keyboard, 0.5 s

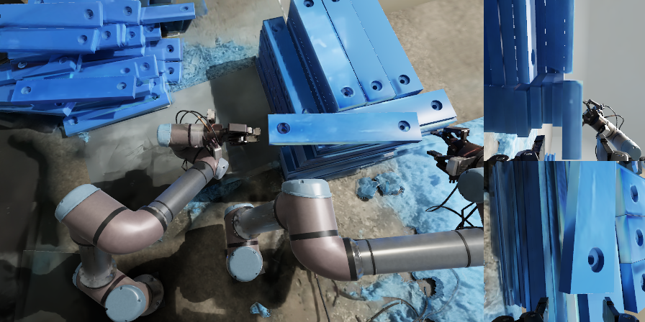R 590 838 308, -19 76 62, -8 -64 76, 59. L 51 887 350, 100 0 -1, 0 -100 0, 57. Camera 1265, 0 96 29, 100 0 0

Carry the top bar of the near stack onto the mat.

R> a10 f10 s8 i16 q5 j4 x1 L> x1
